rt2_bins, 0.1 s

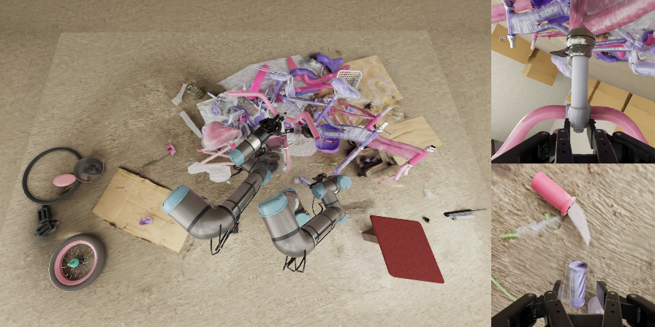R 251 -374 66, 13 15 -98, -77 64 0, 54. L 528 -87 464, 68 -73 -1, 65 61 -44, 27. Camera 94 113 1248, 25 -3 -97, -3 -100 2

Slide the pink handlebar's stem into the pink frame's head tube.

0 128 128 128 128 128 128 98 127 127 125 128 128 128 255
